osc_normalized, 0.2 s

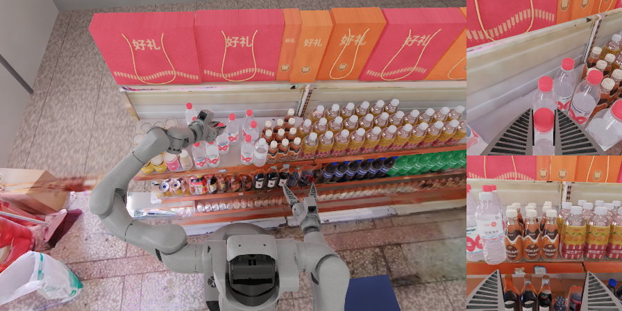R 359 -249 111, 94 3 -34, 3 -100 1, 119. L 606 100 235, 63 -45 -64, -58 -82 0, 30. Camera -140 42 1267, 50 0 -87, -1 -100 -1

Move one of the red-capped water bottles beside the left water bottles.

[0.000, 0.000, 0.000, 0.000, 0.000, 0.000, -0.99, 0.018, 0.067, -0.002, -0.002, 0.003, -0.004, 0.70]
